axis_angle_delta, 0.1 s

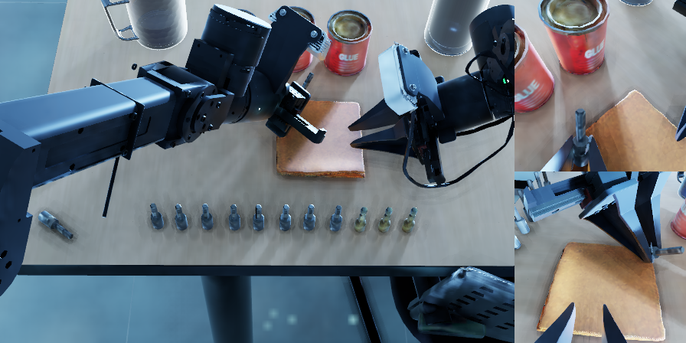R 455 -115 29, -5 88 -46, 100 5 0, 20. L 507 -38 29, 54 -51 -66, -68 -73 1, 12. Camera -6 -11 698, 52 2 -86, 3 -100 0

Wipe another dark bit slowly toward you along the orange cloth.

right position: 0.0 0.0 0.0; rotation: -0.02 -0.98 0.20 0.2
left position: 0.3 -0.2 0.8; rotation: -0.59 -0.75 -0.30 1.3; gripper: 0.0
